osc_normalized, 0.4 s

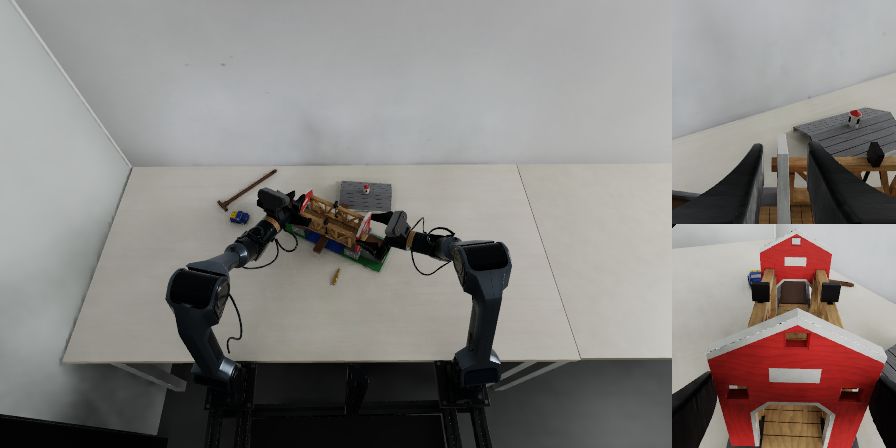R 402 -72 118, 43 87 -25, 89 -45 0, 92. L 470 131 190, 86 -44 -25, -46 -89 0, 25. Camera -170 17 1070, 53 0 -85, -1 -100 -1

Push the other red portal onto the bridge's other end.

[0.008, -0.001, 0.001, -0.001, 0.000, 0.000, -0.03, 0.000, 0.000, 0.000, 0.000, 0.000, 0.000, 0.47]
